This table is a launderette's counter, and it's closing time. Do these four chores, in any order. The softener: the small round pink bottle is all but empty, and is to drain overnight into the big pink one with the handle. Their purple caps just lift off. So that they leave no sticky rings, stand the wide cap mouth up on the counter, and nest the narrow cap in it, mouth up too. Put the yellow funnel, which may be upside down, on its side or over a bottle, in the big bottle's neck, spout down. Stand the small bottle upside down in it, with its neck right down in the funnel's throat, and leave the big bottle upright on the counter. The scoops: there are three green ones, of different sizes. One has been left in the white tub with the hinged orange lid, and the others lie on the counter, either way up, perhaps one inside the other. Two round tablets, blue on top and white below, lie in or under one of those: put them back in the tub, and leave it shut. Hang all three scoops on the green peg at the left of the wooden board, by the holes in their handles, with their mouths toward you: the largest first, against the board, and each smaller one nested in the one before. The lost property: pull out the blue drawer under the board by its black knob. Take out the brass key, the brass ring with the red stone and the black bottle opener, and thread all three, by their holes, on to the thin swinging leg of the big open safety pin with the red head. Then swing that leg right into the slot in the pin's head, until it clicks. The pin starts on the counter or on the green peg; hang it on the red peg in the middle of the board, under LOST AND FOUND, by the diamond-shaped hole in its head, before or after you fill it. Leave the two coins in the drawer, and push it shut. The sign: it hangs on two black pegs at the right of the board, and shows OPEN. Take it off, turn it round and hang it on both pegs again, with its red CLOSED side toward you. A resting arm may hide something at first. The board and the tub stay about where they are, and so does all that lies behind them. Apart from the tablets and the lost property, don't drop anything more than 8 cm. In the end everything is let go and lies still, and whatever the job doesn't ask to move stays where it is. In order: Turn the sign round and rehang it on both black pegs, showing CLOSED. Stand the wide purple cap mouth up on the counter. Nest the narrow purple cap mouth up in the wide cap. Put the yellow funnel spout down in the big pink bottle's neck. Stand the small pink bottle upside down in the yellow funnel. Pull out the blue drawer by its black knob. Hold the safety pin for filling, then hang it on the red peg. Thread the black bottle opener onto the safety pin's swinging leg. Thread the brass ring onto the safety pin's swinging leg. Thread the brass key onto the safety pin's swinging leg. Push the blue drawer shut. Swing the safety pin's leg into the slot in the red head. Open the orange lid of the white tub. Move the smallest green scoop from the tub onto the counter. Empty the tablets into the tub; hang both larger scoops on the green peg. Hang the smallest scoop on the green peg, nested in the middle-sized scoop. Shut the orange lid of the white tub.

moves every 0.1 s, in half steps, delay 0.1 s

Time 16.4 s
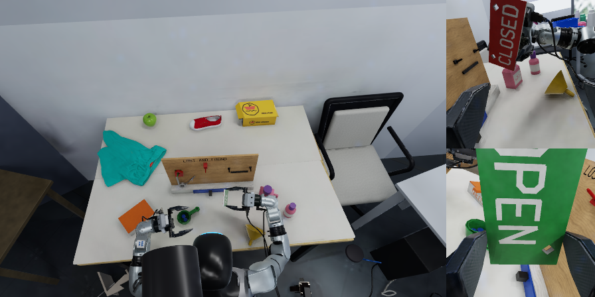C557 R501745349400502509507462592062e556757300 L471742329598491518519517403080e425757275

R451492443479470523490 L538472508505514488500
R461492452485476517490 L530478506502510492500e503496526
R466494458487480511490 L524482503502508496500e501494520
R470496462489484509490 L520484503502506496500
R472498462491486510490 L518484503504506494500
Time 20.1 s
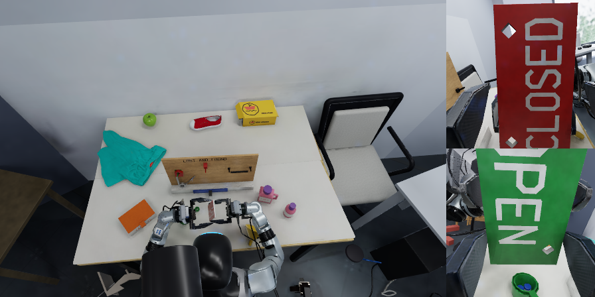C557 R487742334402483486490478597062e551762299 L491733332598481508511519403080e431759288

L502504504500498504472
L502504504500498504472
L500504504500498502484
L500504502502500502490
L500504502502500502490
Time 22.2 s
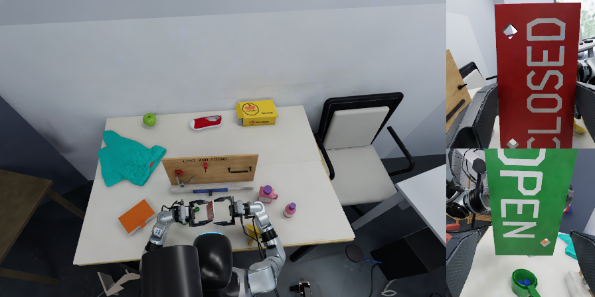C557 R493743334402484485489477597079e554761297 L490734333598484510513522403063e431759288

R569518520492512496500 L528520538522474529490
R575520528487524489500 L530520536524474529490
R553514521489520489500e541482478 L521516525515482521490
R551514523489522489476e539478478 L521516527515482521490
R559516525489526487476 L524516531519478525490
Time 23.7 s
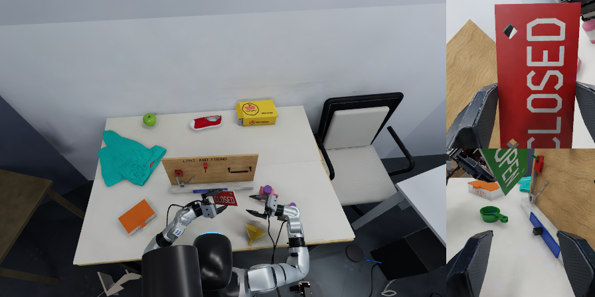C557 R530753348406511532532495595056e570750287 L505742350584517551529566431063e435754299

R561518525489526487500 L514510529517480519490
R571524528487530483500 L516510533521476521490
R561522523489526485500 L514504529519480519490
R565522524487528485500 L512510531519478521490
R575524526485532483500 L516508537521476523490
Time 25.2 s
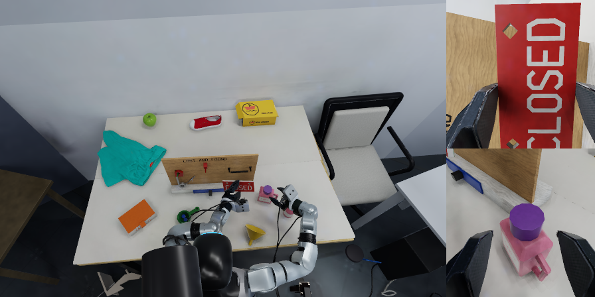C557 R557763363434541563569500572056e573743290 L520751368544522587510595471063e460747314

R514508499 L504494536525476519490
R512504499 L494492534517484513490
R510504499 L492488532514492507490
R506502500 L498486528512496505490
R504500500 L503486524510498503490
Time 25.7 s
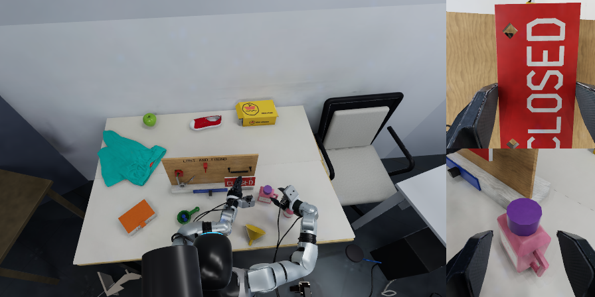C557 R558764363435542564570499571056e573743290 L521753374533518593503598480063e468746314

L503486520510496501490
L501486520510496501490
L501486520508496500490
L501486518508498502490
L503486512508500502490
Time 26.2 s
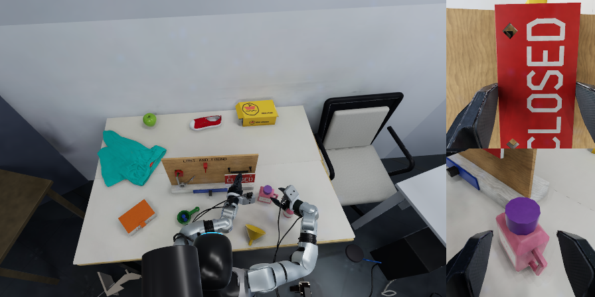C557 R558764363436542564570499571056e573743290 L521753378531517594502598481063e470745314

L502484506508500500490
L502484502506500500490
L502482502506500500490
L504484502506500500490
L504482502506500500490
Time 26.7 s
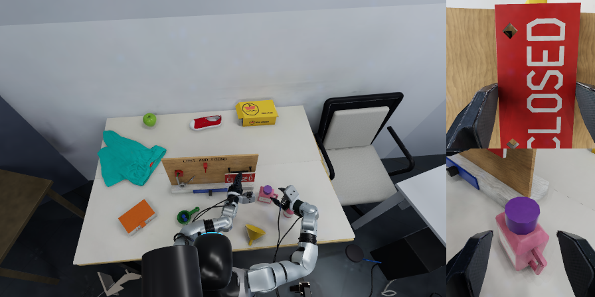C557 R558764363436542564570499571056e573743290 L521753379531517594502598482063e470745314

L500486502506498500490
L500488502
L498492502
hold
hold
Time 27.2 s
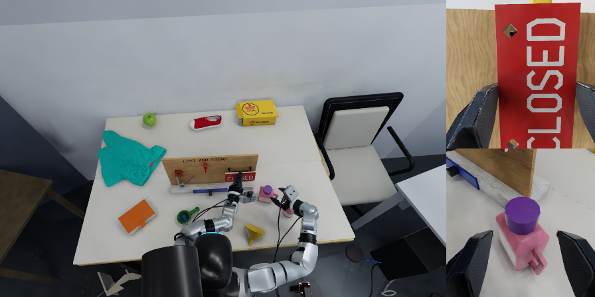C557 R558764363436542564570499571056e573743290 L521752379530515594502599484063e471745314

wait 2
L500500502
L502500504498502498490
L502502508
L501504510
L497508512
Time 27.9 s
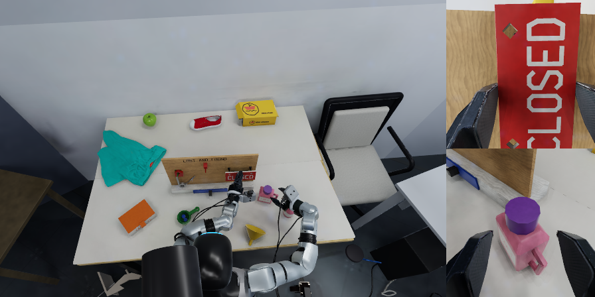C557 R558764363436542564570499571056e573743290 L521751380531514594502599485063e471744314

L501510512
L499510512
L499508512
L500506508
L500506504
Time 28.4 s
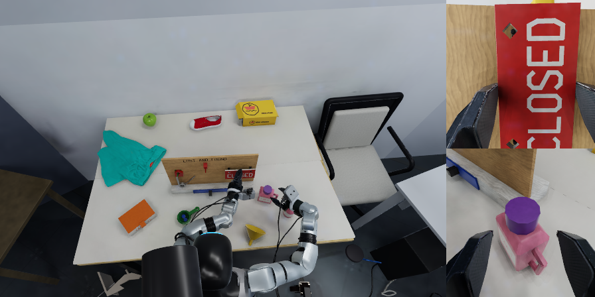C557 R558764363436542564570499571056e573743290 L521752382531514594502599485063e471744314

L500504500
L500504500
L500504498
L500504498
hold
hold
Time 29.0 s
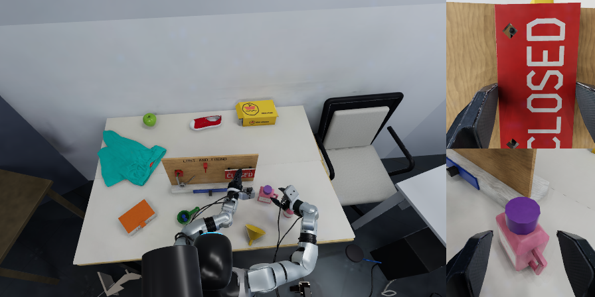C557 R558764363436542564570499571056e573743290 L521752383531515594503599484063e471744314

hold
hold
R489508511
R479514519
R475516523
R479518519496500502500
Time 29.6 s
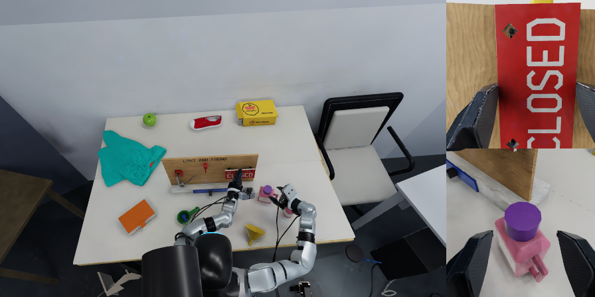C557 R556765366436542564570499571056e572744291 L521752382531515594503599484063e471744314

R483514513
R487512511
R487510511
R485508513
R485510511
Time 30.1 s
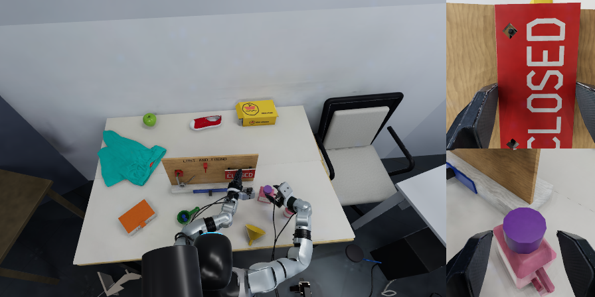C557 R553767368436543564570500571056e570745294 L521752382531515594503599484063e471744314

R485510511
R489508511
R492504508
R496502504
R494500502502500500470
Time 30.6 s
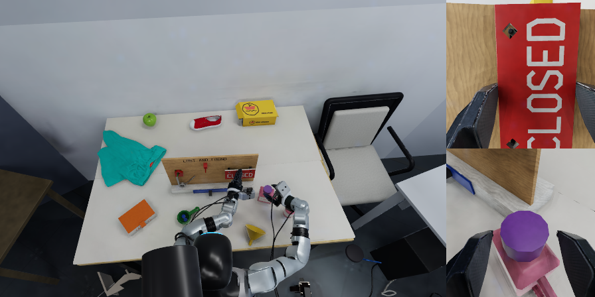C557 R552769370436543564571500571056e569745295 L521752382531515594503599484063e471744314

R494500502500498500470
R494498502500498500483
R496498502500498500489
R498500500500500500489
R498500502500500500489
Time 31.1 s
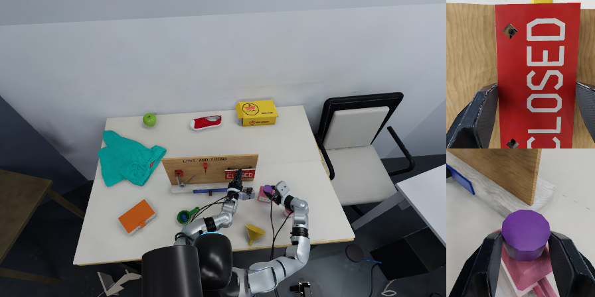C557 R551769370436543564570500571037e569745296 L521752382531515594503599484063e471744314

hold
hold
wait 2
R500482500 L499502510
R500466500 L499504520
R500452500 L497504520
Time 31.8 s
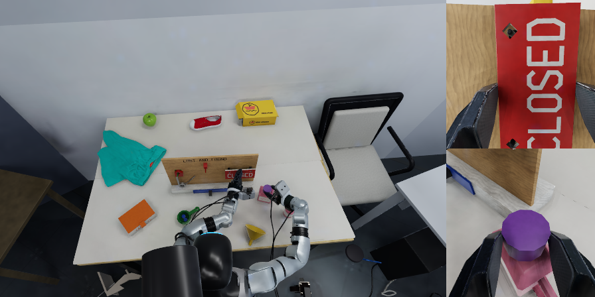C557 R551768370436545563570500571037e570745296 L521753384532515594502599483063e472744314

R498444500 L497500512
R498454500 L500498504502500500517
R498464500 L502498502502500500517
R480474491497494516490 L495494482500500500512
R463478484492490530490 L488492463
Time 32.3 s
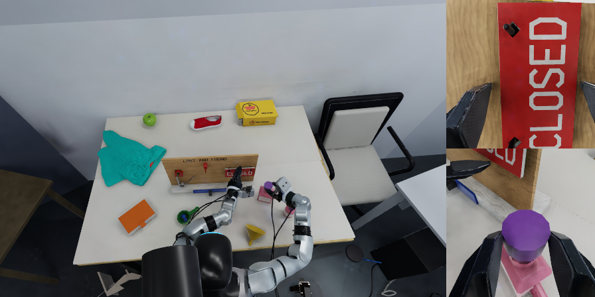C557 R551760370435544563570501571037e571742296 L520753385531515594503599483079e471744314

R451480477488486537490 L487490447
R447482475486484539490 L487488443
R455482478488486535490 L501464450500510496500
R461484482490488530490 L514440459496518492500
R465484484492490528490 L524426463495524490500
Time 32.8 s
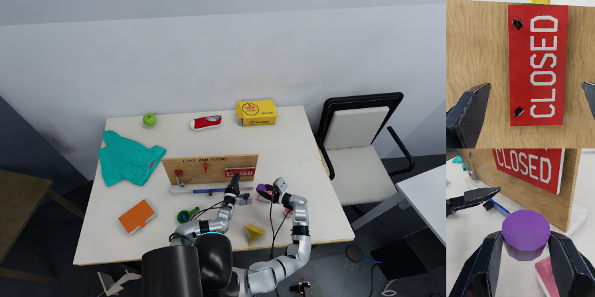C557 R541757365420531552560525576037e570743297 L519748374536516592502598482079e465744315

R475488489495492520490 L517446473494518492500
R475486489495492520490 L517448473490518491476
R473488487493492522490 L517440473491520489476
R467486484493490526490 L520424469491524487487
R475486489495492520490 L515446475493518490500
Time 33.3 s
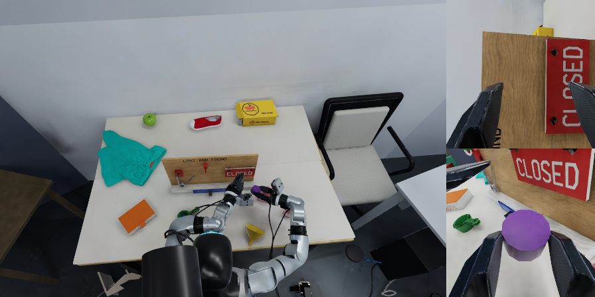C557 R535756363414521546550537578037e568745297 L523734368551518584505597477056e461737318

R473488487493490522490 L512446471491520487500
R467488482491488526490 L508440466491524483500
R469486484491490526490 L506438466491522483500
R465486482490488530490 L490458459493524476500
R457484478488486535490 L471478452492526470500
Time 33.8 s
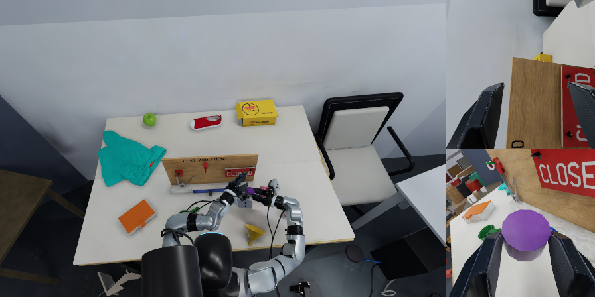C557 R528754360408509538538550578037e566748298 L525723361566516574510595470056e456736317

R449482475486484539490 L457486444492528464500
R451482473486484539490 L459478438496530460500
R451482473486484539490 L457484440498530460500
R453484473486484539490 L455490443498530460500
R453482473486484539490 L451506449502528458500
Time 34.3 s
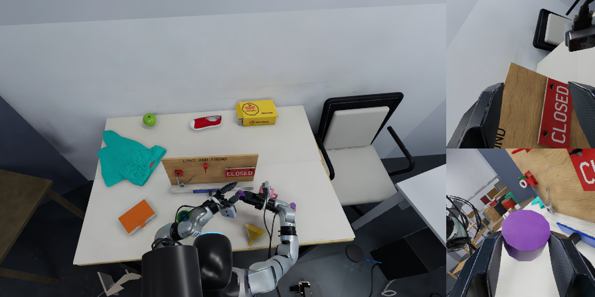C557 R517751355405486528512565575037e562753298 L515725350581501558528587459056e444749308

R453484473484484537490 L448520455502526458500
R469488480489488525490 L466512470504518470500
R473490485491490522490 L469520480505514474500
R471492482491490524490 L465540486504514472500
R467492482489490525490 L457558488500514470500
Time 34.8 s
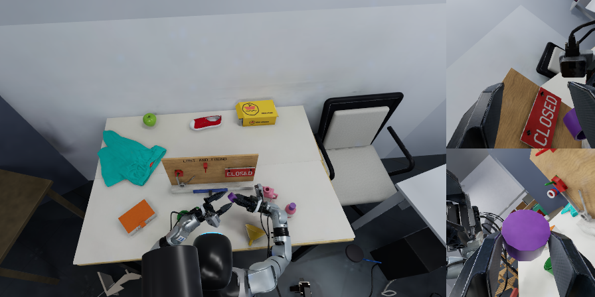C557 R509749352408468522492572569037e557758298 L506732344586481548542579455056e436759294

R469492482491490526490 L456556490502514470500
R471490482491488524490 L458554492504512472500
R475492483491490522490 L462552496501510476500
R481494485493492518490 L468546496501506480500
R487496489495494514490 L478536495499504486500e515512491
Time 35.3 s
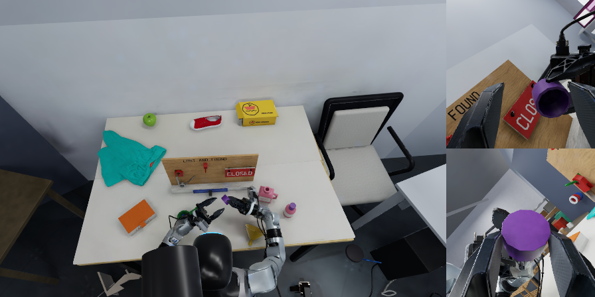C557 R503748349412456519477573564037e552761298 L498743343584464540553571454056e437763287

R492496494498496508490 L486532495499504488500
R496498494498496506490 L488528499499504488500
R498496496 L488528501499504488500
R498496496 L490524501499504490500
R496496496 L494522500498504492500
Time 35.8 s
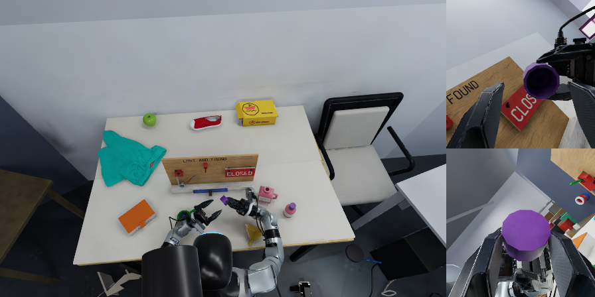C557 R502748349413454518474574563037e551762298 L495749343582457538557567453056e440765288

R498496496 L494520500498504492500
L494520498498502492500
L494522498498502492500
L496516498498502494500
L494508500
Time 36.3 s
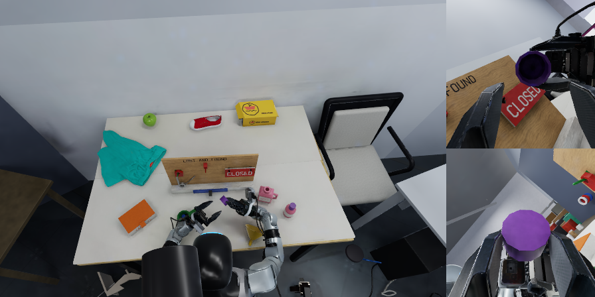C557 R502747348414453517472573562037e551762298 L495752344581453536559565452056e443765290

L496504498
L498502498
hold
hold
hold
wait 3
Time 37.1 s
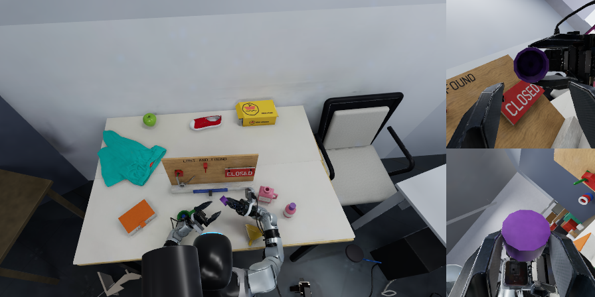C557 R502747348414453517472573562037e551762298 L495753343580453536559564451056e444765291

hold
L520484509
L541470518
L541468516
L527480512
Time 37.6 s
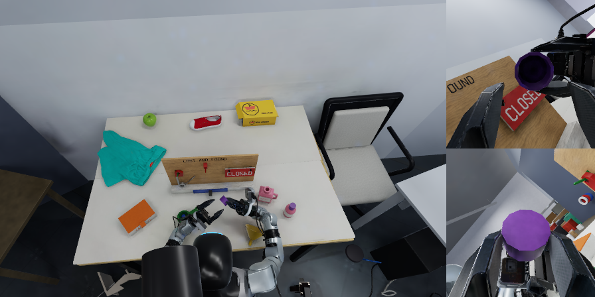C557 R502747348414453517472573562037e551762298 L499749346579452537561563451056e445766291

L518490507
L518490505
L518490503
L516492501
L512494499
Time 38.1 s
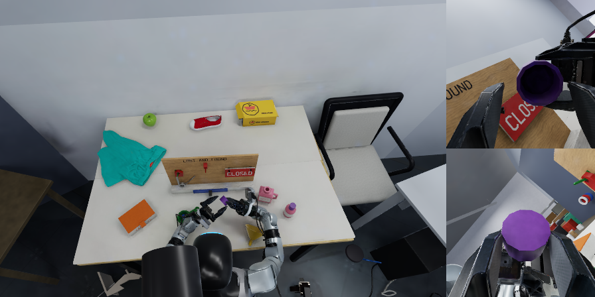C557 R502747348414453517472573562037e551762298 L502747348579452538561562451056e447765293

L508496498
L508496496504504502470
L506496496504504502470
L506498496502502502483
L502496500502500502489
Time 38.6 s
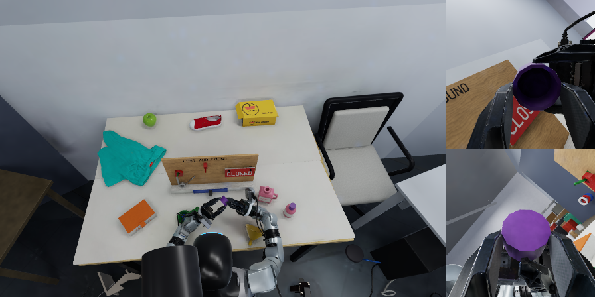C557 R502747348414453517472573562037e551762298 L502747347580452536560563450037e447765293

L502496500502500502489
L500498500502500500489
hold
hold
hold
hold
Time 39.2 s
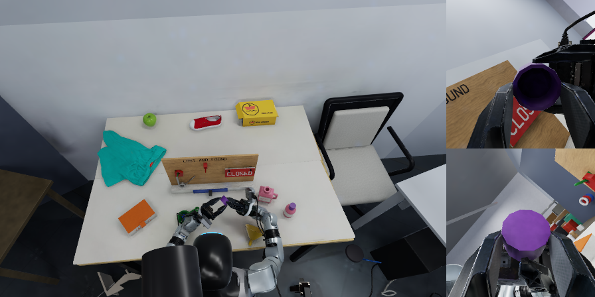C557 R502747348414452517472573563037e551762298 L503747347580453536560563451037e447765293

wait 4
R498502500500502498518
R498502500500500498518
R500500500500500500512
R502496500 L502506498
R502496500 L502506498
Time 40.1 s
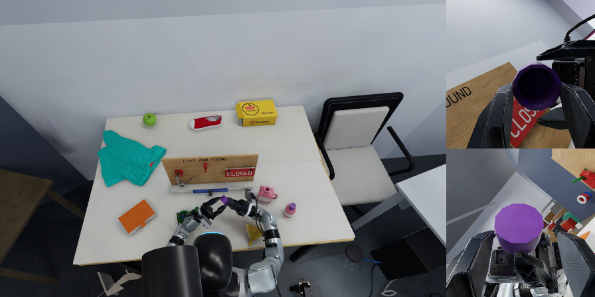C557 R502748348413453518473574561054e551762298 L503746347580452536560564452037e447765294

R502496502 L500506500
R502496502 L500504500
R522508497 L490512493498502504490
R540520492 L481518489496502506490
R553530491 L477522487487502515490
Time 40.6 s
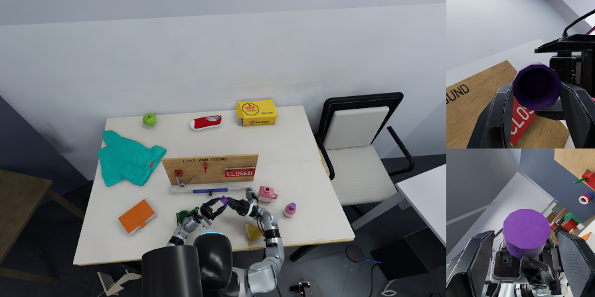C557 R504748348414453517472573562054e552761297 L502748347581454536558564451037e446765293

R553534489 L481520485481502523490
R557528491501506484500 L487522485474502529490
R561522491504512470500 L491520485474502531490
R564512493508514462489 L491520485472502531490
R562506493508512460489 L489522485472502531490
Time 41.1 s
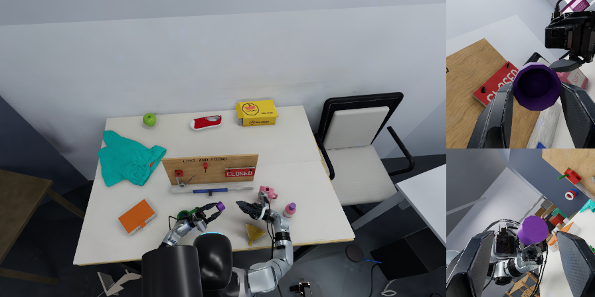C557 R517753346410462520484575564052e560758294 L498755343589479540543567439037e435763286

R564508495508512460494 L489522485472502531490
R566508496506514460500 L487524487472502531490
R566508496508514460500 L485526487472502533490
R568506496510514458500 L485528485472502533490
R568506496510514458500 L485528485472500533490
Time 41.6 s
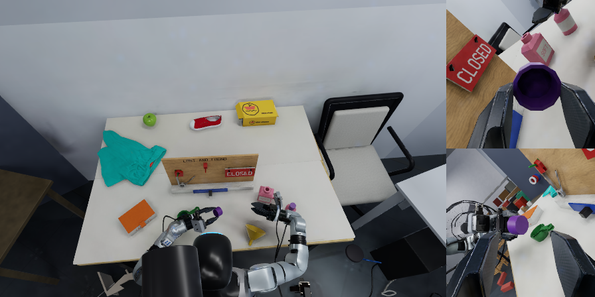C557 R533755345404493529516570569044e570749289 L494762339591515539522561424037e426756284

R570506496508514460500 L485526485472500533490
R570506496508514460500 L485526485472500533490
R572506498510516458500 L483526487472500533490
R574508498510516458500e521452475 L483528485472500535490
R576506500510516458500e519452477 L481530485472500535490
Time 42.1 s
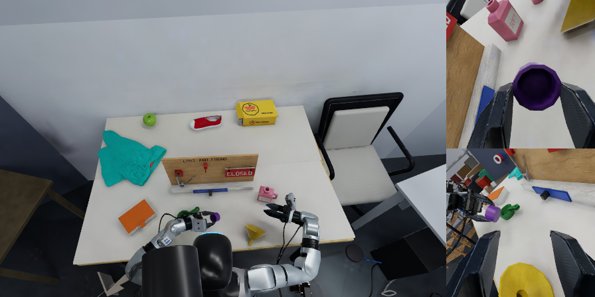C557 R548757343410521538543556571044e575741284 L491768336584545531506548413037e422749287

R574504500510516460500 L479532485472500535490e501484524
R574506500508518462500 L479534485472500535490e505488526
R578504500510518458500 L477532487472500537490
R580502502510518456500 L477532487472500537490
R580502500510516456500 L477532487472498537490
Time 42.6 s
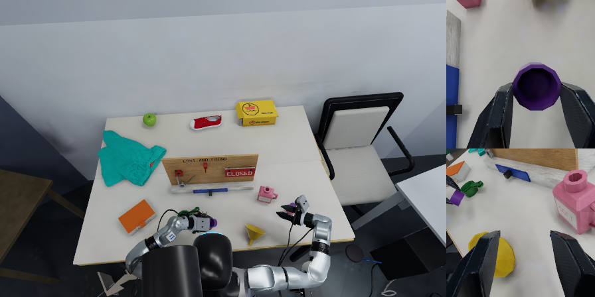C557 R563759342424544548564537568044e578733279 L488775332568571517493529405037e423745293

R582502500510516456500 L477534485472498537490
R582502500510516456500 L477534485472498537490
R578500500510516458500 L477532489474498535490
R558496501508512468500 L478524497483496525490
R544504510508512472500 L480526501489494519490
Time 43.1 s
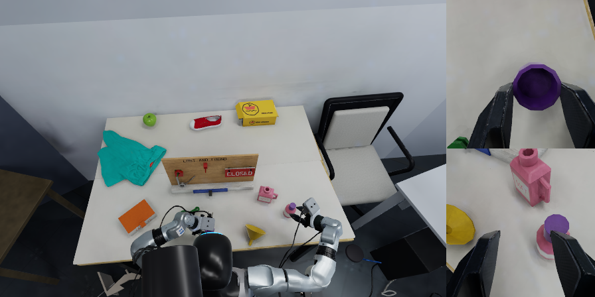C557 R577761341443559557576513563044e579729276 L485781327549587499486507401037e427742301

R537510516507510474500 L484528503491496516490
R533516514505510476500 L488526507493496516490
R526514507503508484500 L489516511497496510490
R518508503501506490500 L491514512502496506490
R512502501500504496500 L493512514
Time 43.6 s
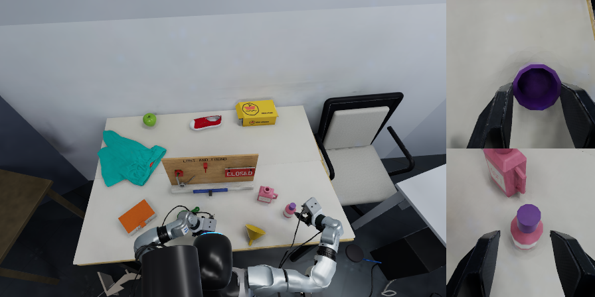C557 R581763344453564561580501560044e579729276 L484786325541591493486499401037e429742304

R510500499 L495514514
R510498499 L495514516
R510500499 L495514514
R510498501 L495512514
R506500500 L497506514
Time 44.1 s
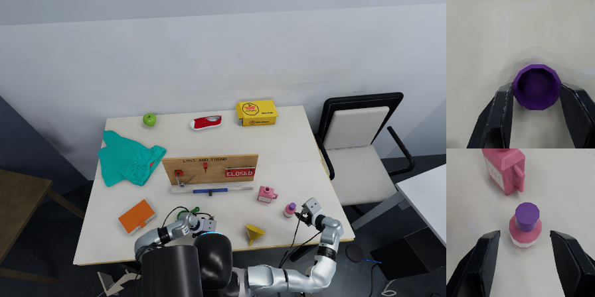C557 R582763344454564562580500560044e579729276 L483790325541591493486498401037e430743303

R504500498 L497500514
L495500514
L495500514
L495500514
L495500512
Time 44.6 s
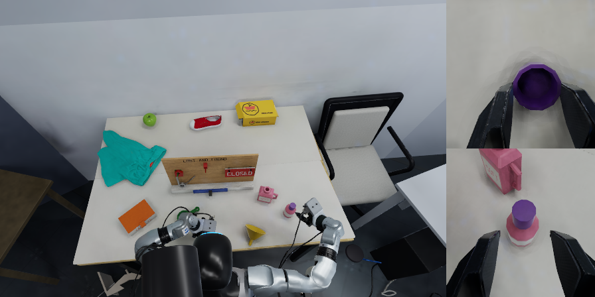C557 R583763344455564562581500559044e579729276 L484790326541591493485499401037e430743303

L495500512
L495500510
L496500506
L498500504
hold
hold
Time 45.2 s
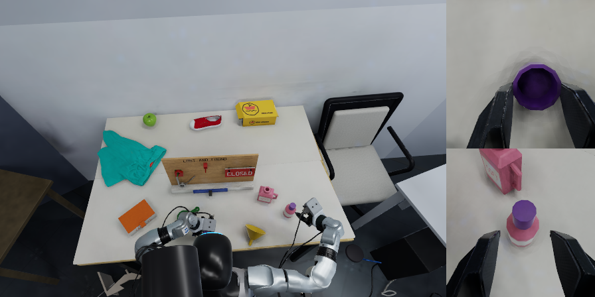C557 R583763344455564562581500559044e579730276 L483790327541591495487501401037e430743303

hold
R489516517 L498500500500500500514
R476532535 L498500500500500500512
R479530527 L502500496498502500508
R487536513494500500500 L498478496
R489528511 L492462498
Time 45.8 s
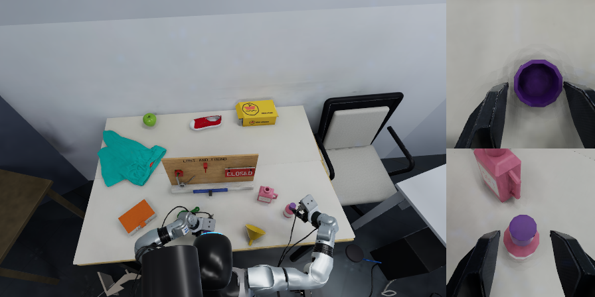C557 R579767349455564562581500559044e578732279 L482790328540592495488500401048e429743303

R487524515 L492454498
R496518508 L500470494
R498510504 L498474496
R500506500 L498476496
R500504500 L496474498
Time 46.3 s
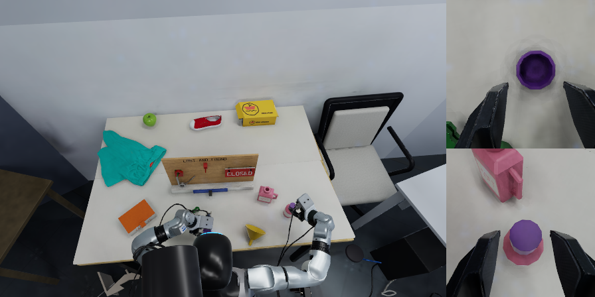C557 R578769351455565562580500559044e578733281 L480783328540592496488501401048e428739303

L500478496
L498478498
L498478498
L498480496
L500484496
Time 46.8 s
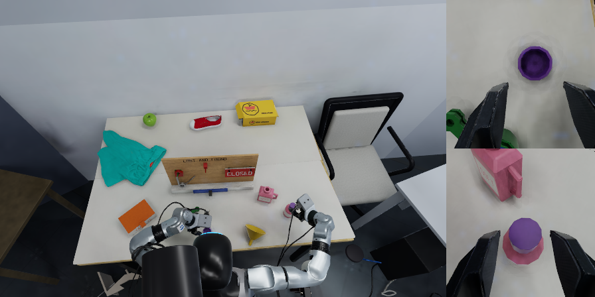C557 R578770351455565562581500559044e578734281 L478779328540592496488501401048e427737303

R498500502500500500471 L502488496
R500500500500500500471 L502492498
R500500500498500500483 L502494498
R500500500498500500489 L502496498
R500500500500500500489 L504496498
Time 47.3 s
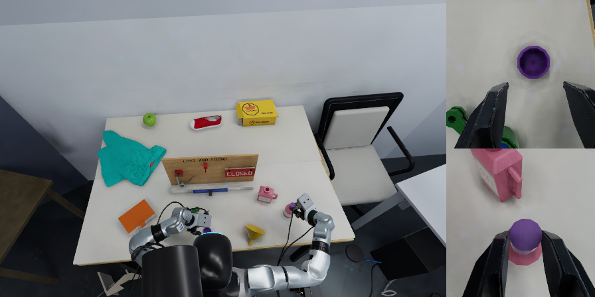C557 R578769351455564562581500559026e578734281 L478779328540592495488500401048e426736303

R500500498500500500489 L504496498
L502496498
hold
hold
hold
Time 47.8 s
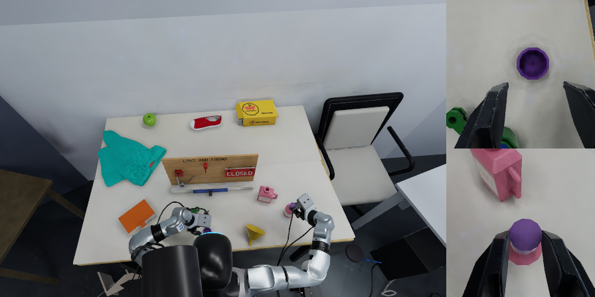C557 R578770351455565562581500559026e578733281 L479778328540591495487500401048e426736303

hold
R500480500 L500492506498496496495
R500460500 L497484510496492492495
R498446502 L497478516493490488500
R496440504 L497478516493488488500
R496452502 L497478516491488487500
